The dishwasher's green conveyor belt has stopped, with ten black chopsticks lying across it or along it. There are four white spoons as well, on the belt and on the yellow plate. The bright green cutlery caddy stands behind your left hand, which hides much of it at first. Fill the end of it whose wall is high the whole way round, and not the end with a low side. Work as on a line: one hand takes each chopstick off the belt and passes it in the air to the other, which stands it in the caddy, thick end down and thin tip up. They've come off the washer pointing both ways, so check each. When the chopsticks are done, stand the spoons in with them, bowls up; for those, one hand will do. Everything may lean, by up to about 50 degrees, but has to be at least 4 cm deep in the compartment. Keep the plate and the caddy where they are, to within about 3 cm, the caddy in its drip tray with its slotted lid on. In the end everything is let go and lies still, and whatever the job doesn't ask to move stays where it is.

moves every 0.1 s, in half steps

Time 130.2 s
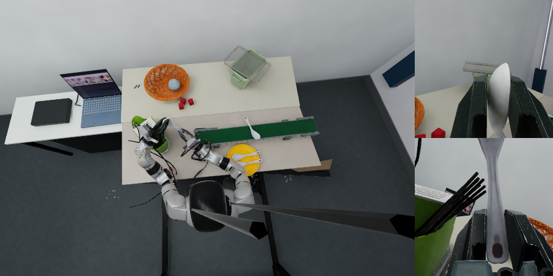C572 R461695322427477564568475569015e534715274 L451670327564475572572486432013e441708266

L503502504499498502487
L504502502499500502488
L504502502499500502488
R500500500500500500516 L505502503
R501500498500500500516 L504502502
R510496490500500500512 L500498500499500502490
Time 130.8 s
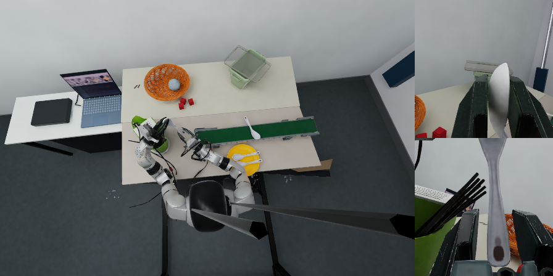C572 R461695322427477564568475569028e535715274 L452670327564476573572486432013e441708266

R520492479 L496494500500498504490
R544496481491502495500 L485488499500494509490
R565504490484508491500 L478484499500492513490
R574510506476510489500 L476482498499490515490
R575514518472512489500 L478484499500492513490
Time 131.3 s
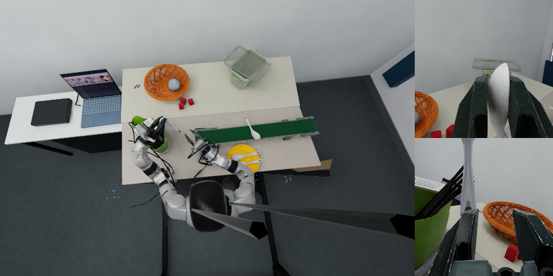C572 R471695319429484568570476568029e543716271 L449667327563480575575491435013e438705266

R569516524472512489500 L480486498499494511490
R569518524472512489500 L480486498499494511490
R573522526470514488500 L479486498499492511490
R570522526472514489500 L479488498499492511490
R573522526472514489500 L478486499499492511490
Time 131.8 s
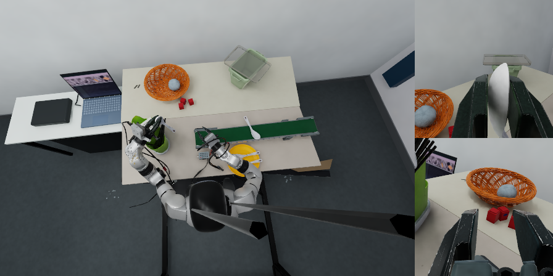C572 R486698324435506576575483565029e553712270 L445663326560486579579498439013e434700265

R576524527470514488500 L478486499500492513490
R573524526472514489500 L478486499499492511490
R573524526472514489500 L478486499501492512490
R579524527472514489500 L479484498501492512490
R577524526472514489500 L479486498501492512490
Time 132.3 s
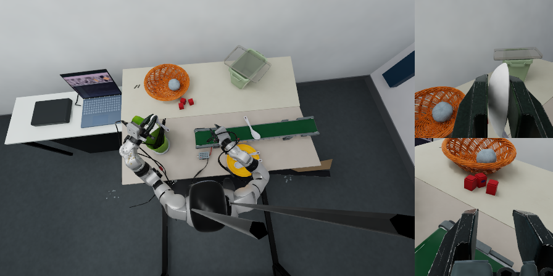C572 R502703330445526579580488559029e561707269 L441660326557491582582506443013e431696265

R577526526470514488500 L480492491501492512490
R579526527470514488500 L478496486501492512490
R577520526472514489500 L480496482501492512490
R577518526473516492500 L483502477501492512490
R581520528472516489500 L482506470501492512490
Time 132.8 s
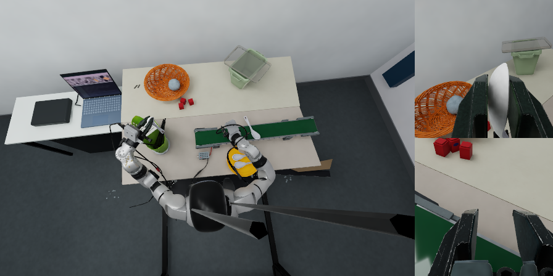C572 R519709336458549576585492552029e566700270 L438659323553497585584514448013e428694262

R579518527473516490500e517456507 L483506468499492511490
R580518525472516489500e514454508 L482504465501490510490
R581524523469516490500 L482506465501490510490
R577524521471514491500 L483504468501492510490
R583524522472516489500 L484502466503492511490
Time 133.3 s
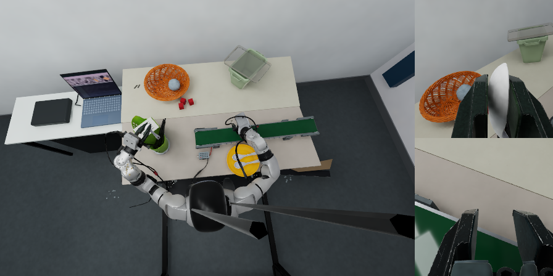C572 R532712340468565568588495547029e567692272 L435661317549501587585521452013e426696257

R587522524473518488500 L482504465501492510490
R585522523474518488500 L483504468501492510490
R563516514482514490500 L485500478501492507490
R559514509484512491500 L487500482502494505490
R552508510488512493500 L487502482500494504490
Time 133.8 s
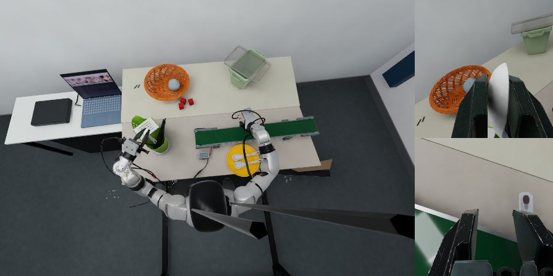C572 R545716345479578558591495541029e565685276 L434663311546504589585528455013e424697253

R552506512488512493500 L486502483500494504490
R545506509489510494500 L485502485500494504490
R536506506490508497500 L486502488501494503490
R533504506493508496500 L488500489501494503490
R528500506495508497500 L487500491
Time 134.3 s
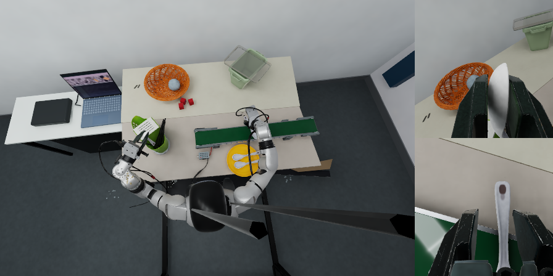C572 R551718346484583553593494537029e562683279 L433663309544505590585531457013e424698251

R528500506496508498500 L487502491
R528500506496508498500 L487502491499494502490
R524498506496506498500 L489500492501494503490
R519494503 L488500493
R515494501 L488500496
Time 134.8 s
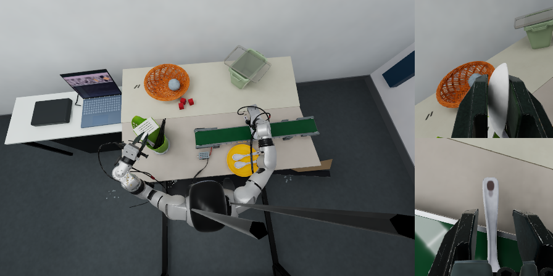C572 R554719347487585551593493535029e560681281 L433663308543506590585532458013e424698250

R511494501 L489502499
R510492503 L489502499
R510490503 L489502499
R508492502 L492500498
R506496501 L494500499
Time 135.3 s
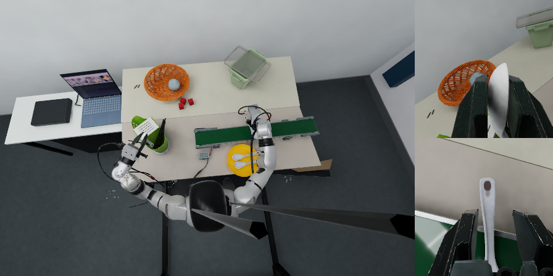C572 R555719347487585551594493534029e560681281 L432663307542506591585532459013e423698249

R504498500
hold
hold
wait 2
R494516506499496502500 L508508518497500501490
R488534514499492502500 L519514537
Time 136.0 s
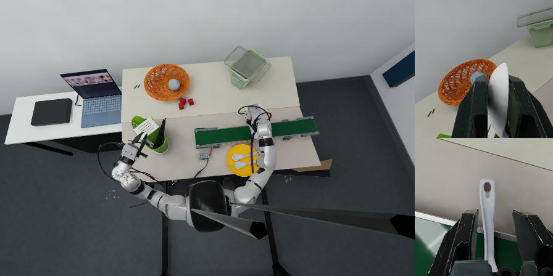C572 R554720348486585551593494535029e559681281 L432664309541506591585532459013e424699250

R489548517498492499500 L527528555496498500490
R488552518499490497500 L530540562
R495542513499494497500 L524558545
R501532507 L516570525
R504518505 L509560509
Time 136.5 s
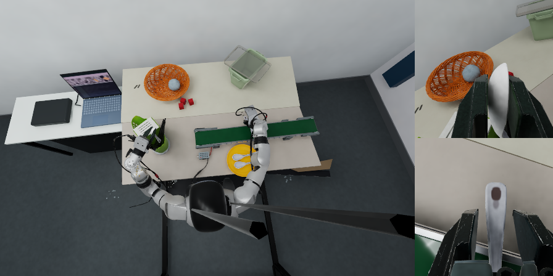C572 R552728351484585550592494540029e554685284 L437677318541510591586529458013e429706252

R499512502499500497471 L508554502
R501510498497500496471 L506556501505500503490
R498506499498500499485 L508556502
R498506499498498499485 L508552502505500503490
R498504499498498499485 L507558504
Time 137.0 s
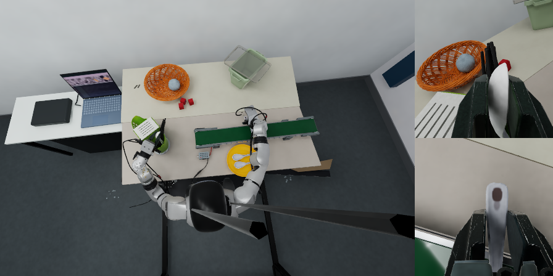C572 R553729351484585550592494539016e554685284 L437692318540510591586529458013e434716246

R499504497 L507556504
R499504497 L507544504
R496482498499498497490 L508522502505500503522
R495458497502498496490 L506506501504500502522
R484452496505488487490 L503494495504502502516
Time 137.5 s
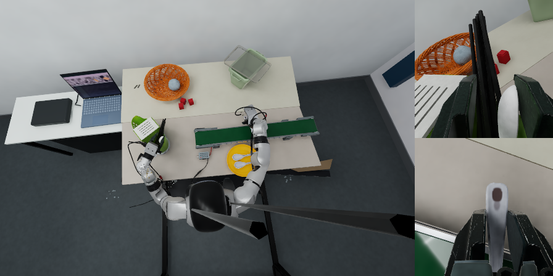C572 R552727351485586549591493541016e554684284 L438700319540509591586531459031e438720243

R470456493510480482490 L500492487
R457470491511470476490 L495488475
R452480488512468473490 L494482465
R455490487512468470490 L491478461
R457490486514468469490 L491478461
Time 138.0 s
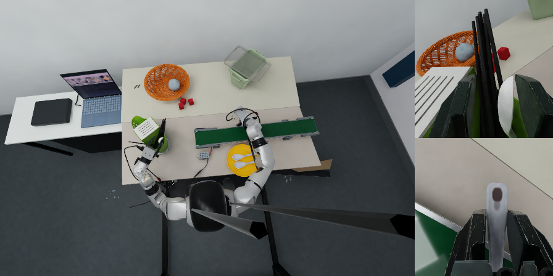C572 R542721348490584553575471559016e559682282 L435698313539510591586532460033e436720239

R461488488514468469490 L493480462
R461488488514468469490 L495480463
R460488490514468469490 L504480475502506501500
R461482493517468468490 L513478484501508503500
R463480493517470468490 L522480496498512504500
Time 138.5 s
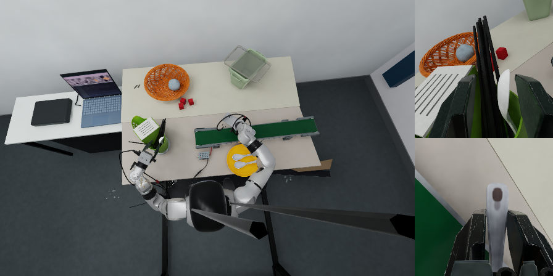C572 R533720345495581559548451572016e559681282 L434695307541511591584533458033e434719236

R463480493517470468490 L529478502497514505500
R463482493517470468490 L531480505496514507500
R461482493517468468490 L534484505494514506500
R458484493517468468490 L534486505494514506500
R456484492517468468490 L534486505494514506500
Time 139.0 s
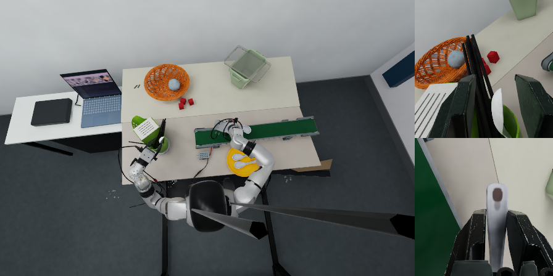C572 R524717342498575566515435574016e557679283 L439691309547517586578537450033e431714240

R457486491516468470490 L532486504494514506500
R459484492516468470490 L532484504494514506500
R458484493514468469490 L531484505494514506500
R456484492515468467490 L531484505494514506500
R456486492517468468490 L529488505494514506500
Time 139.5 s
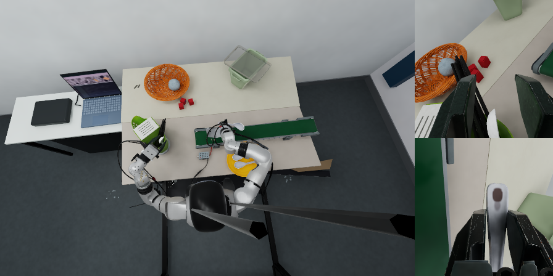C572 R514715339497568573480428567016e553675285 L445687310554523581571540442033e427709244

R457486491516468470490 L529488505495514504500
R456486492516468470490 L528488506495514504500
R456484492516468470490 L528486506494514506500
R456486492514468469490 L527486505493512505500
R456486492514466469490 L528486504493512505500
